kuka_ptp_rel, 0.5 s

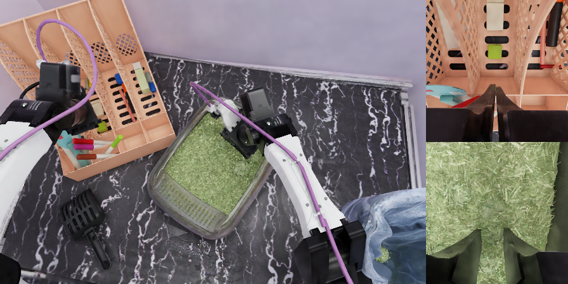R joints 26 149 136 -56 -14 -31, 488 -41 25, 20 35 -91, 87 -50 -1, 28. L joints 3 113 94 -43 -15 -24, 460 360 121, 44 27 -85, 52 -86 0, 0. Camera 229 2 775, 33 5 -94, 15 -99 0

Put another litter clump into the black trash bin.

R: PTP_REL {A1 -0.03, A2 0.44, A3 0.96, A4 -0.95, A5 -0.22, A6 0.05}
R: GRIP(0.0)
